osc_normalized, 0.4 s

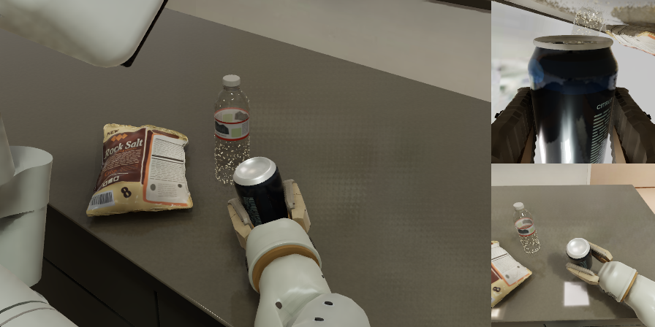R 405 -43 101, 64 77 2, -73 62 -29, 70. Camera -160 -488 575, 66 56 -50, 65 -76 0

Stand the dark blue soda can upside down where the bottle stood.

[-0.214, -0.045, -0.091, 0.193, 0.268, -0.021, 0.23]
